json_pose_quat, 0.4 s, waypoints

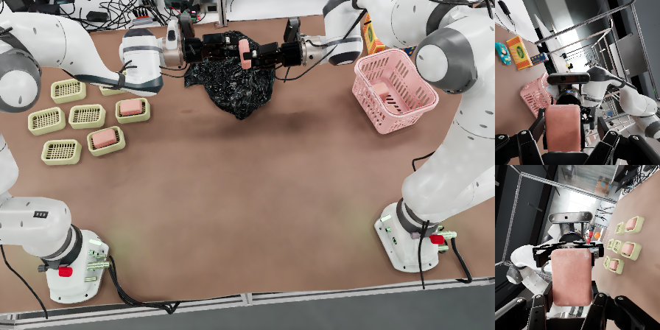R 482 -61 299, -6 100 -1, 33 1 -94, 54. L 515 -38 324, 0 -100 1, -37 1 93, 79. Camera -288 -18 1116, 45 -2 -90, -8 -100 -2
{"right": {"position": [0.482, -0.061, 0.299], "rotation": [0.698, -0.695, -0.142, -0.096], "gripper": 0.054}, "left": {"position": [0.515, -0.038, 0.324], "rotation": [0.699, 0.690, -0.132, 0.131], "gripper": 0.079}}

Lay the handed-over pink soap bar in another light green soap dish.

{"right": {"position": [0.496, -0.053, 0.295], "rotation": [0.700, -0.692, -0.133, -0.114], "gripper": 0.013}, "left": {"position": [0.528, -0.044, 0.306], "rotation": [0.695, 0.699, -0.109, 0.132]}}
